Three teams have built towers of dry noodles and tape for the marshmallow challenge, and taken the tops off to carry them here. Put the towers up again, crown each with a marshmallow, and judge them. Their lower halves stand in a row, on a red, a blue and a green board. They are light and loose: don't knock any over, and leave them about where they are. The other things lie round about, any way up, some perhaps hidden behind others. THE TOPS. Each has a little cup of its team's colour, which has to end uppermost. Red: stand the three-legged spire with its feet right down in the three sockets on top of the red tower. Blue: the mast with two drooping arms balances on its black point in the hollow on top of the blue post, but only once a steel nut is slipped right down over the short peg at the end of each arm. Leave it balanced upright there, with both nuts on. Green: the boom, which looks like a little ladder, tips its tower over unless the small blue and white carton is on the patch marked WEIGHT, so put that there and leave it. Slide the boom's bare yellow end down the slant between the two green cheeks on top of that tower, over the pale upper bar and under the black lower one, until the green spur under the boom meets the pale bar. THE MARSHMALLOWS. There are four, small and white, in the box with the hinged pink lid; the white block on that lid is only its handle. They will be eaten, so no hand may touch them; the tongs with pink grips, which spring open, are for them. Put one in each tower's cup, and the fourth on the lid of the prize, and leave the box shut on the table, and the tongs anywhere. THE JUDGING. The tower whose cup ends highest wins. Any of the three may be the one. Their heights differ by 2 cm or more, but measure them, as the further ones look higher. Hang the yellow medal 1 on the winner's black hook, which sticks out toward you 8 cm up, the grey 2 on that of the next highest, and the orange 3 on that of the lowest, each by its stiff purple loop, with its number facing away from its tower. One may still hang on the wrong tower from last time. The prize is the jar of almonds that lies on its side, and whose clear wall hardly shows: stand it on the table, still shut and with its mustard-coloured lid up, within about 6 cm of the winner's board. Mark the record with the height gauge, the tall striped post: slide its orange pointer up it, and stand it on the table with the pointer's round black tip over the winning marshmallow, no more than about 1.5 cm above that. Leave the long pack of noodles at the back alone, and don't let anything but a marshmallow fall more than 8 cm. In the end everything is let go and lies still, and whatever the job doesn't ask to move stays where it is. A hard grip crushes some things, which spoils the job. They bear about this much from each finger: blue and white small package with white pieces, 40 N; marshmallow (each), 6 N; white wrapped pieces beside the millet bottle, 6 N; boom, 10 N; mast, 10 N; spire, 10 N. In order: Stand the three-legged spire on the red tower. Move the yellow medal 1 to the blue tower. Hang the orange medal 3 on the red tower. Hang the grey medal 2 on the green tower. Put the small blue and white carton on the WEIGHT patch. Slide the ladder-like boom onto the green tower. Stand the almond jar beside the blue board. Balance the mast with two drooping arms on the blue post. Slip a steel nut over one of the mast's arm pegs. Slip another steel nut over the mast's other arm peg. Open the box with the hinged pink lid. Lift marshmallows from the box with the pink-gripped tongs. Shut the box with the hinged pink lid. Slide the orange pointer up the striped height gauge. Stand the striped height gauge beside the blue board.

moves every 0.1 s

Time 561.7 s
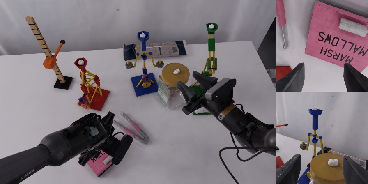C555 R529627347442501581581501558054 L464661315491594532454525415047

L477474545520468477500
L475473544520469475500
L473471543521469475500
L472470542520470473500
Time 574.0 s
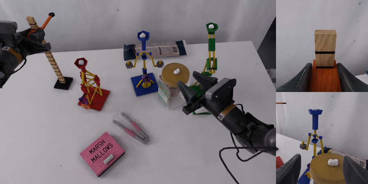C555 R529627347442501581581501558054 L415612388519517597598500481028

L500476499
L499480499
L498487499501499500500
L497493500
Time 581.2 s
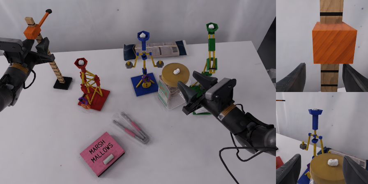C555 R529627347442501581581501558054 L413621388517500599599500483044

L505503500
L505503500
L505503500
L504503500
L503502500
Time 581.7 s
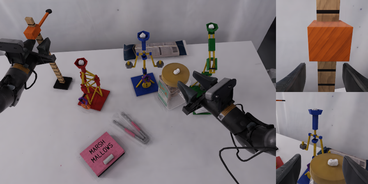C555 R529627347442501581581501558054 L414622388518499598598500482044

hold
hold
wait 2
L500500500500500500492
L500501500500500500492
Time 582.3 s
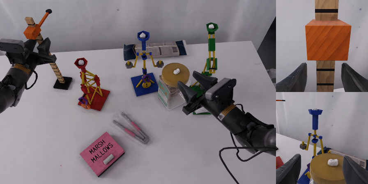C555 R529627347442501581581501558054 L414622388518499598598500482039

L500500500500500500485
L500500500500500500485
L500500500500500500485
L500500500500500500485
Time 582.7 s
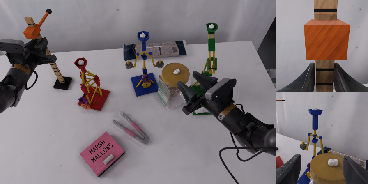C555 R529627347442501581581501558054 L414622388518499598598500482020

L500500500500500500489
L500500500500500500490
L500500500500500500492
hold
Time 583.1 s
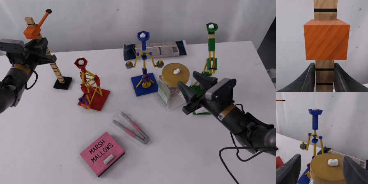C555 R529627347442501581581501558054 L414622388518499598598500482020

hold
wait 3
L500488499501501500490
L501475498503501500490
L501463496503501500490
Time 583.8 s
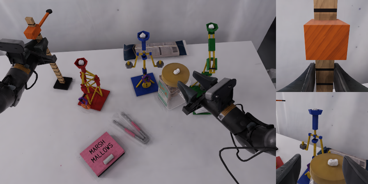C555 R529627347442501581581501558054 L414622388518500598598500482020

L500450493504501500490
L498444482505501500490
L496441471507501500490
L493451457506501501490
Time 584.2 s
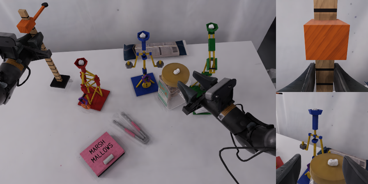C555 R529627347442501581581501558054 L415612383519500598598499481020

L491464447505502501490
L495474441504503501490
L501477439505504500490
L508477439505505500490
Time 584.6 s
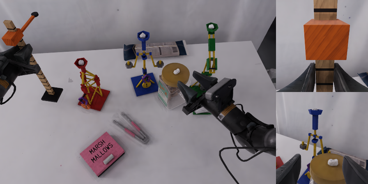C555 R529627347442501581581501558054 L413609364520501598598499480020

L513478439505506500490
L519479441505506500490
L525482442505506500490
L535483448505507500490
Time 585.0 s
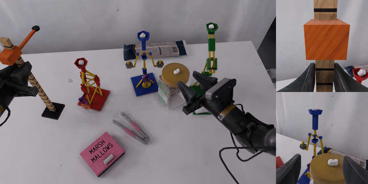C555 R529627347442501581581501558054 L420607346525501597597499475020

L542484453505507500490
L546484463505507500490
L549486470504507499490
L544487480503505499490
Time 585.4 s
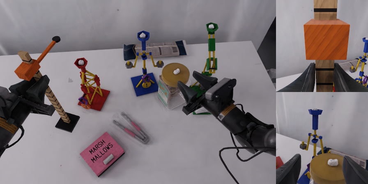C555 R529627347442501581581501558054 L437606334534500594594499466020

L540487486503503499490
L536486493504502499490
L534485496504501499490
L534484500505501498490
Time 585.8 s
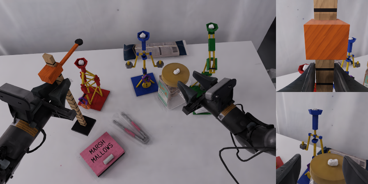C555 R529627347442501581581501558054 L450606332538500592592499462020

L535483502505501498490
L538482507505501498490
L541482512505501498490
L545481519505501498490
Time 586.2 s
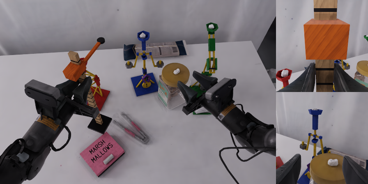C555 R529627347442501581581501558054 L464607334541501591591499459020

L547480525505501498490
L547478532506502498490
L545477537507502497490
L539478541507502497490
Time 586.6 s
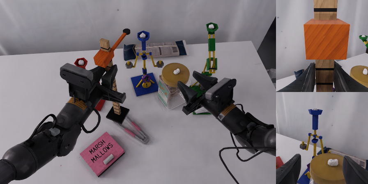C555 R529627347442501581581501558054 L479608346543503590590500457020

L534479543508501496490
L524485537508501496490
L517491531508500496490
L510496520507500496490
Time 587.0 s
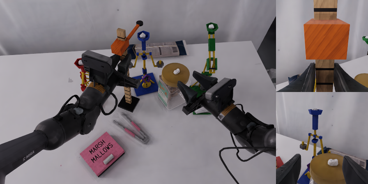C555 R529627347442501581581501558054 L487613358544503590590500456020

L506498513507500496490
L503495507508500496490
L502492504508501496490
L501486501508501496490
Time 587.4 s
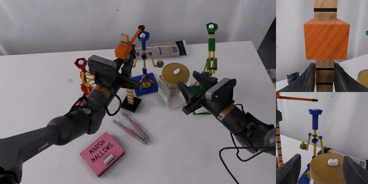C555 R529627347442501581581501558054 L488619360543502590590500457020

L501482500507501497490
L500479500507501497490
L500477500507501497490
L500477500507501497490
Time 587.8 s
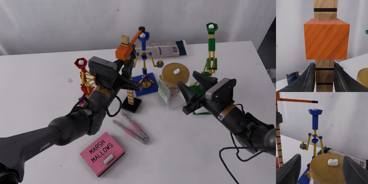C555 R529627347442501581581501558054 L488620360543502590590500457020

L500477500507501497490
L500477500507501497490
L500478500507501497490
L500477500507501496490
L500477500507501496490
L500478500506500497490
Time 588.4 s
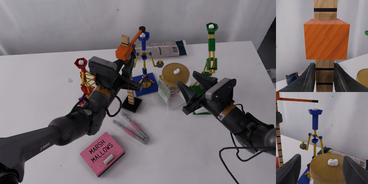C555 R529627347442501581581501558054 L488620360544501590590500456020

L500478500506500497490
L500479500506500497490
L499479501506500497490
L499479501506500497490
L499479501506500497490
L500500500500500500490
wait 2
L500495500
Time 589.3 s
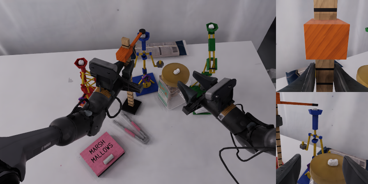C555 R529627347442501581581501558054 L488622360544503590590500456020

L500492500
L500492500
L500492500
L500494500
L500498500500500500490
L500500500
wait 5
L500492500502500499490
L500485500504500498490
L500483500506500497490
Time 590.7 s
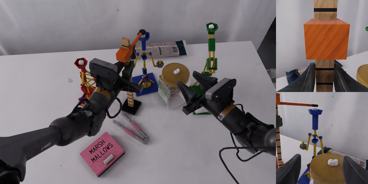C555 R529627347442501581581501558054 L488622360544504590590500456020

L500481500509500495490
L500484500508500496490
L500491500506500497490
L501499500
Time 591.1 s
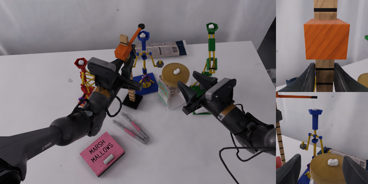C555 R529627347442501581581501558054 L488619360543496590590500457020

L501504500
L501505500500501500490
L501505499499501501490
L501505499
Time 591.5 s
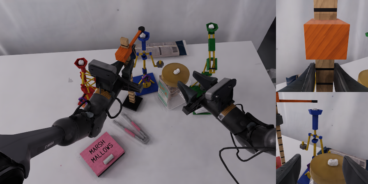C555 R529627347442501581581501558054 L488621360543497590590500457020

L501506500498501501490
L501505500
L501502499
hold
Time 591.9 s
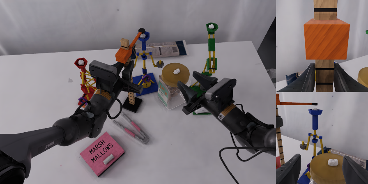C555 R529627347442501581581501558054 L488622360543499590590500457020

hold
hold
L500500500500500500520
L500500500500500500520
L500501500500500500514
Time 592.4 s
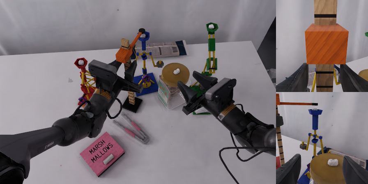C555 R529627347442501581581501558054 L488621360544497590590500456038

L500504500
L501506500
L500507500
L500507500
L501507500
L501507500
L500507500
L501507500
L501507500
L501507500
L501507500
L501507500
L501507500
L501506500
L501506500
L501506500
L501506500
L501505500
L501506500
L500505500
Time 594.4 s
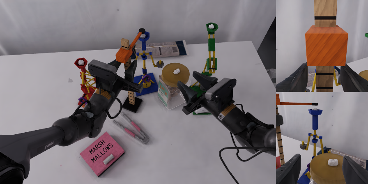C555 R529627347442501581581501558054 L488621360544497590590500456038

L500505500
L501504500
L501505500
L500505500
L500505500
L500504500
L500504500
R505500492 L497506493
R511500484 L493507485498501501500
R521501481499504496500 L488506475
R528500482499507493500 L484502469
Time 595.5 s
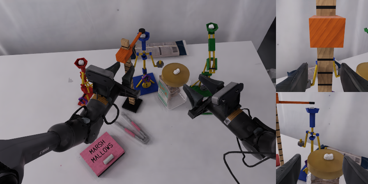C555 R534627343445502583583500555054 L485623355544500590590500456038

R538502490496515489500 L478499469499499501500
R546506497493520485500 L473499471498497502500
R553508499490524484500 L459502479493491504500
R558508498488526484500 L446507486488486507500
